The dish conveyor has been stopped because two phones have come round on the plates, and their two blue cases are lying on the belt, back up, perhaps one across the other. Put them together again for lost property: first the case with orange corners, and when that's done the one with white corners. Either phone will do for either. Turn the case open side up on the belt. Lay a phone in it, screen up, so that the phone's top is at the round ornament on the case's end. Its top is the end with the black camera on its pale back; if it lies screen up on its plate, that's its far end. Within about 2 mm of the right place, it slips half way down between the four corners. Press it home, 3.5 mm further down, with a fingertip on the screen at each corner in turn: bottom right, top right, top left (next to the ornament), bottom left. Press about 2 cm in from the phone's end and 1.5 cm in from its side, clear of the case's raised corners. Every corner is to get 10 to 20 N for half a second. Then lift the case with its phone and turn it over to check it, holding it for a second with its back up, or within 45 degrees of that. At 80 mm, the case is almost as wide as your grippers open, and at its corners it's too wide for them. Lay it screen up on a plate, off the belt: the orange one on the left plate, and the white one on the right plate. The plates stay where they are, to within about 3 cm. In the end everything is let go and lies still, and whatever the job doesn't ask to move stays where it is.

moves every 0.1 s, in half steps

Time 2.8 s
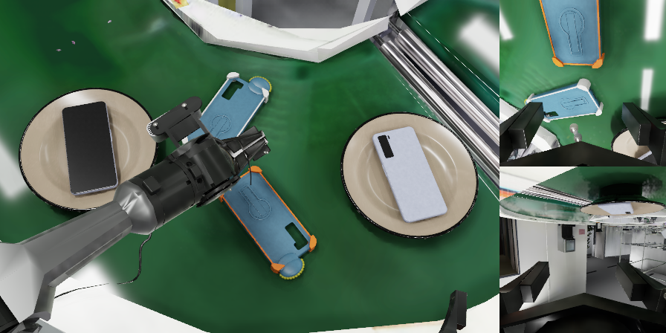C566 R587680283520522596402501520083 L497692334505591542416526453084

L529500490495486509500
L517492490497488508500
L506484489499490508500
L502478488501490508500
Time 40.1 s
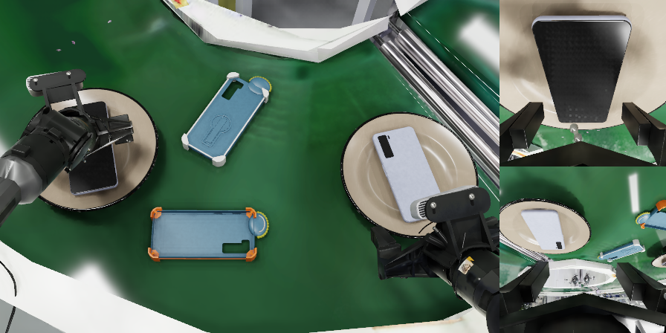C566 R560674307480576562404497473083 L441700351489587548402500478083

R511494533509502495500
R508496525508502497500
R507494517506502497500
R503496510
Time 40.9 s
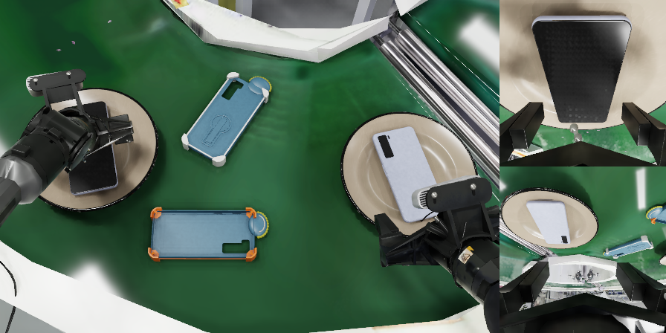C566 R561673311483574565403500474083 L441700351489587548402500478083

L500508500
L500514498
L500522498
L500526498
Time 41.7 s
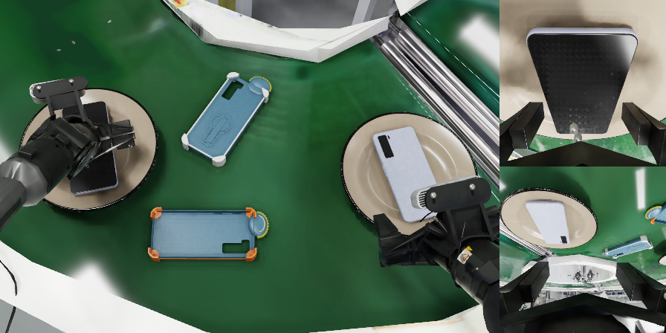C566 R561673310483574565403500474083 L441705351489587548403500477083

L501520496
L502512498
L502506498
hold
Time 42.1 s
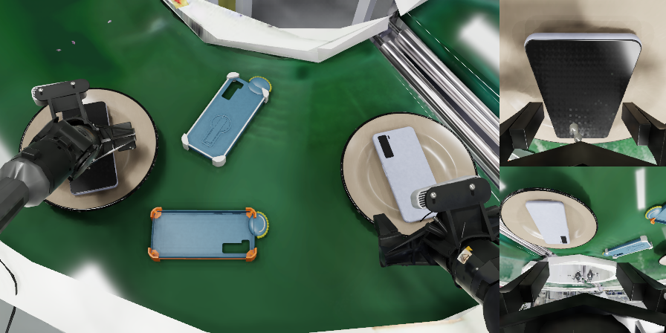C566 R561673310483574565403500474083 L441706351489587548403500477083

hold
hold
hold
hold
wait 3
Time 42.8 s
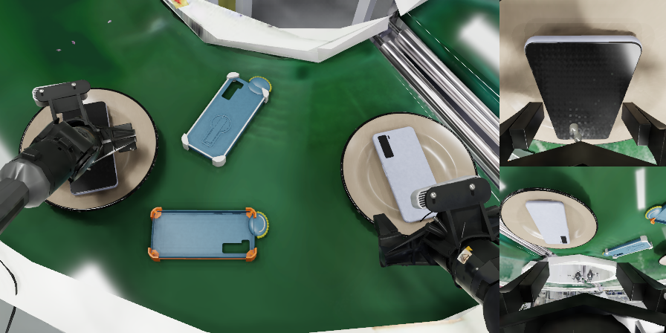C566 R561673310483574565403500474083 L441706351489587548402500478083

hold
hold
L500500500500500500479
L498500500500500500479
L500500500500500500489
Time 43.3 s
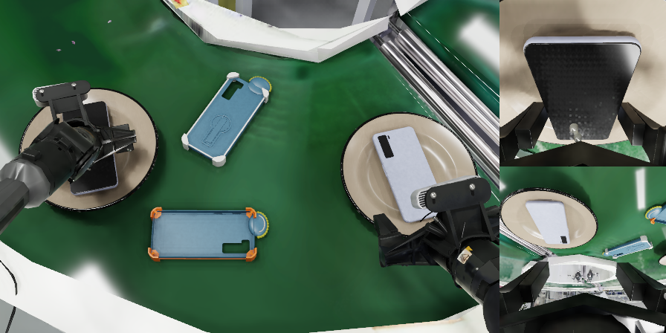C566 R561673310483574565403500474083 L441706351489587548402500478075

L500498500500500500488
L500500500500498500488
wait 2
L500482500500500498490
L500466500
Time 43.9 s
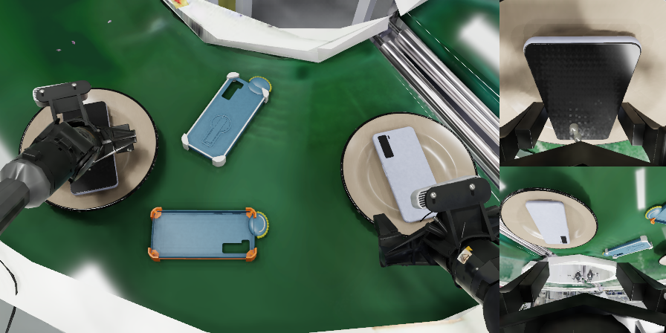C566 R561673310483574565403500474083 L442706351489587547402500478075

L511450492500512500490
L519434489504520499490
L534444485506534499490
L546462481506544499490
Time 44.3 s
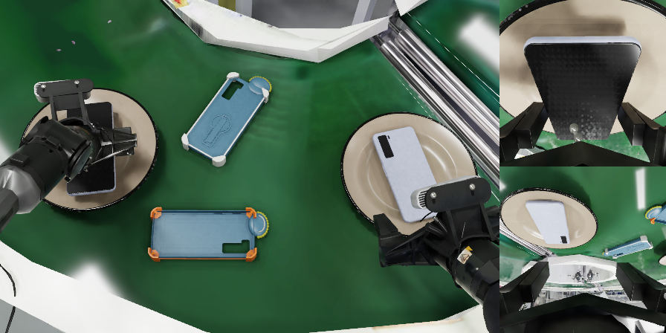C566 R561673310483574565403500474083 L444701347494588547400499490075

L553478476506550497490
L555488474506552497490
L557486478508552497490
L558484480510550497490
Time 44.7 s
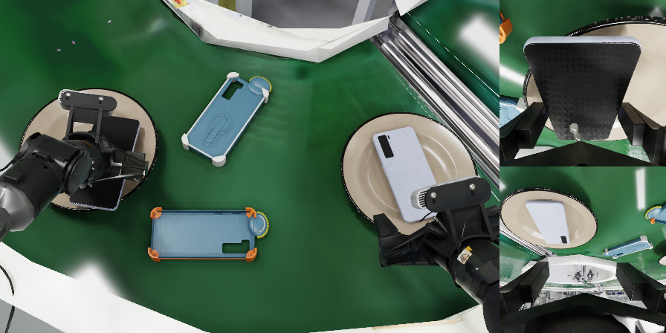C566 R561673310483574565403500474083 L452701341508589545402499519075

L558484480509550495490
L558484480509550495490
L560484479509550493490
L560484481509550493490
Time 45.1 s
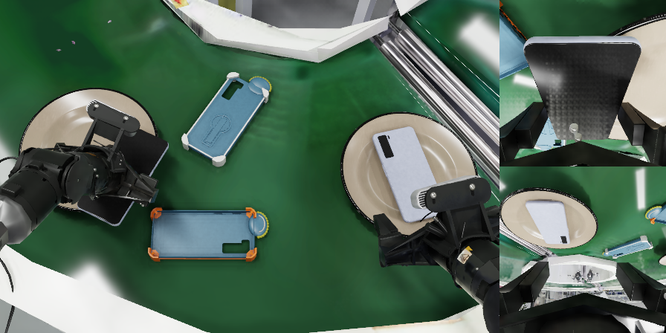C566 R561673310483574565403500474083 L459701336520589541410499544075

L560486479507548493490
L559488477505548493490
L558490471503548493490
L558490469503548493490
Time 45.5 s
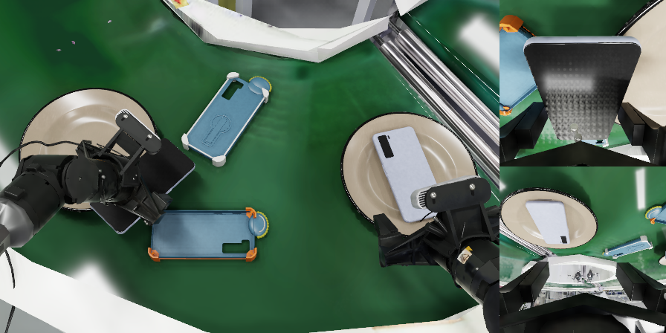C566 R561673310483574565403500474083 L468701331533588533430499571075

L560490469501548494490
L560492467501546492490
L562492467499546492490
L564492468499546492490
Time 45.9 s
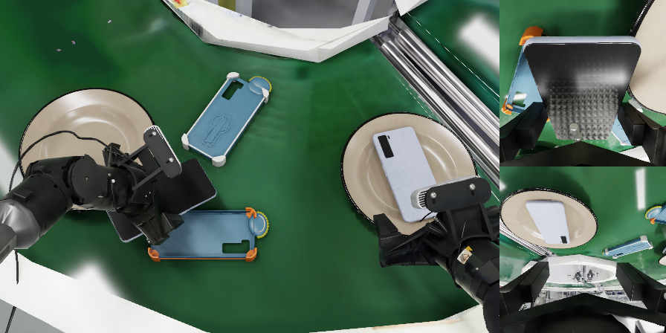C566 R561673310483574565403500474083 L475701325541588523453499588075

L564492468499548492490
L566490468497548490490
L566494466497548490490
L564498467495544491490
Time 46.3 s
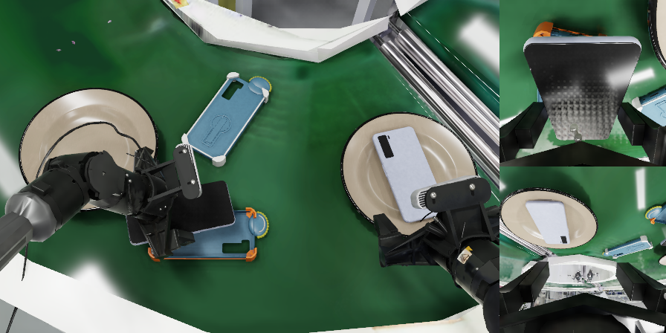C566 R561673310483574565403500474083 L482703320545589510481498598075

L551498474494530489490
L542504482494520489490
L536508487494514489490
L534510487492510489490
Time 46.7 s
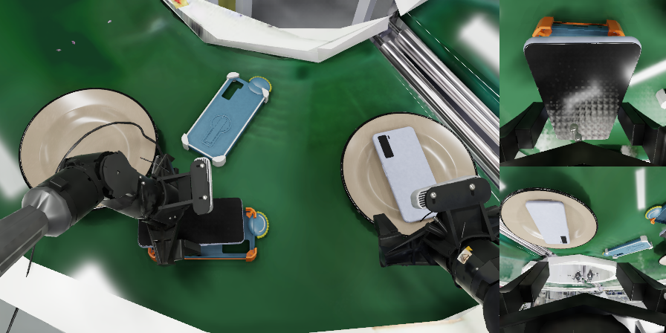C566 R561673310483574565403500474083 L486705317546589504494499600075

L531508489492508489490
L527504492494504489490
L525500492494502489490
L523502493494498489490
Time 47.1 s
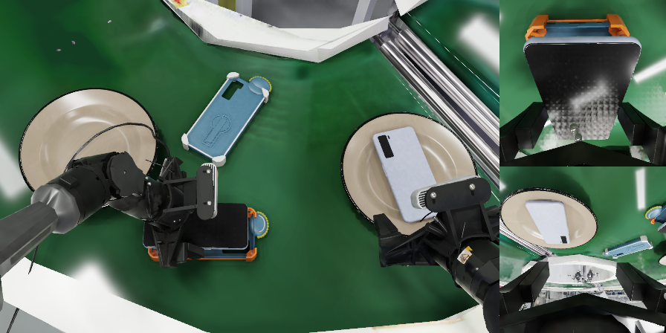C566 R561673310483574565403500474083 L488708317547589501501498600075

L521506491493498491490
L519508491493496491490
L517504491491496491490
L517498491491496491490
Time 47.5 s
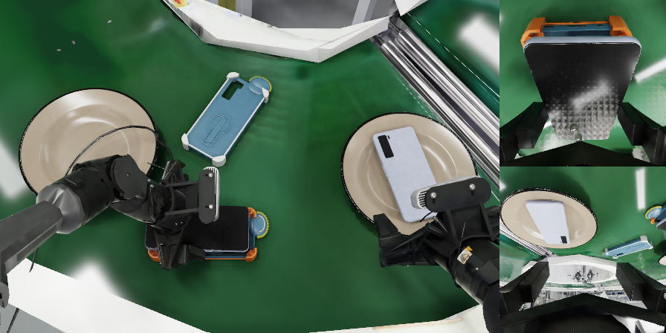C566 R561673310483574565403500474083 L488710317546589501502498600075

L517492491493496491490
L517490491492494489490
L517490491492494489490
L517490491492494489490
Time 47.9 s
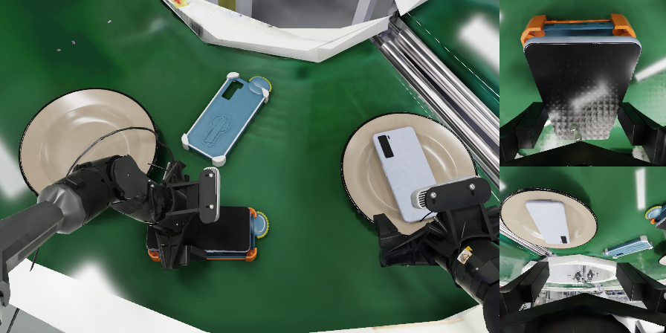C566 R561673310483574565403500474083 L489710316548588500501499600075

L513490492493496493490
L509494495495498495490
L505496495
L503496495
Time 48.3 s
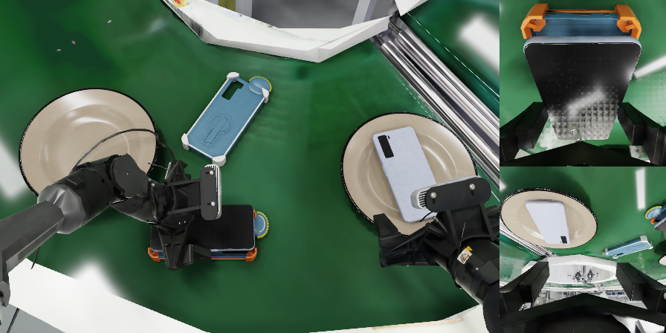C566 R561673310483574565403500474083 L490710316550587500499500600075

L501498496
hold
hold
hold
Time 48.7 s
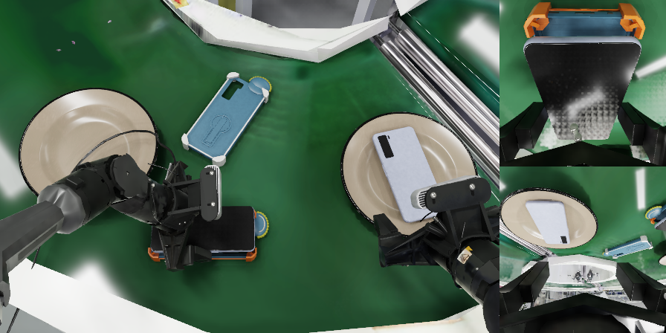C566 R561673310483574565403500474083 L490710316550587499499501600075

hold
L498504502
L496510503
L496512503
L496514503
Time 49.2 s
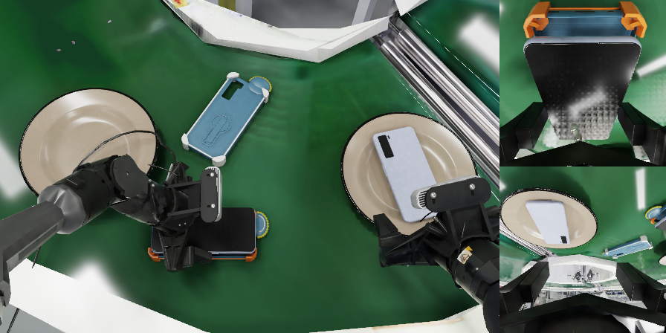C566 R561673310483574565403500474083 L491710316551586499501501600075

L496516503
L495514505
L495510507
L495508507
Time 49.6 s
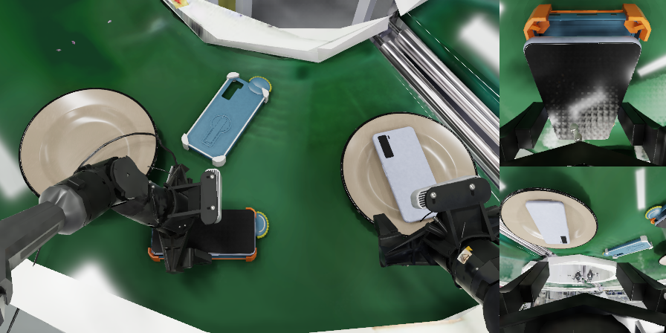C566 R561673310483574565403500474083 L491711315551586498501501600075

L495508507
L497506507
L497506507
L497506505
L496504503
hold
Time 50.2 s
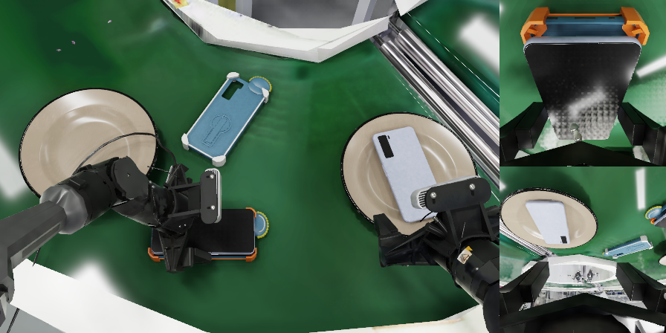C566 R561673310483574565403500474083 L490712316550586499500501600075

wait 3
L500502500500500502490
L498504502
hold
hold
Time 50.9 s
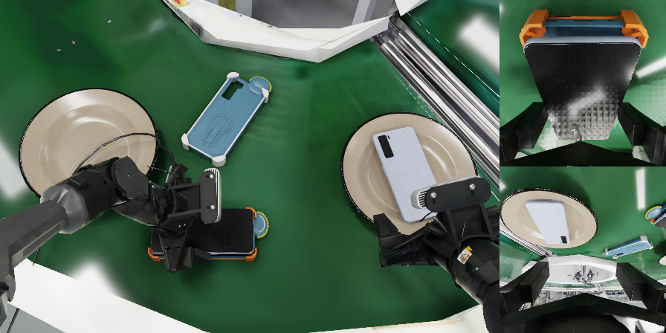C566 R561673310483574565403500474083 L490712316550587499500501600075

hold
hold
hold
hold
L500502500
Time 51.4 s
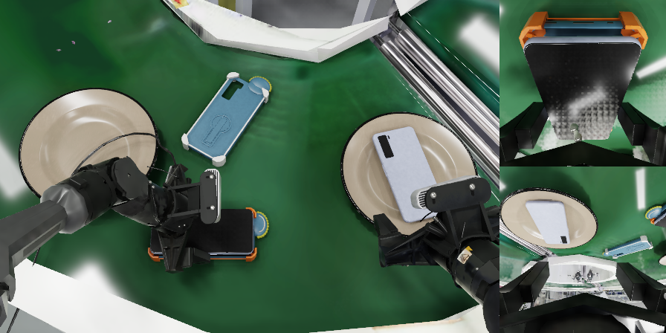C566 R561673310483574565403500474083 L490712316550587499500501600075

L500504500
L500510500
L500514500
L502512498
